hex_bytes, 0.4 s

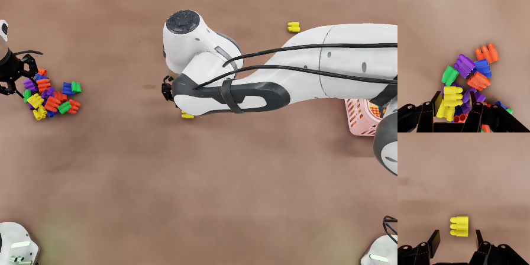R -33 831 436, -1 100 0, 100 1 1, 62. L -532 825 485, 0 100 -1, 66 1 75, 51. Camera 892, 0 93 38, 100 0 0

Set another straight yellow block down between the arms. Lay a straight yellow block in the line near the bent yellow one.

7FE7FB8048008008005188087FD8078008008006EB
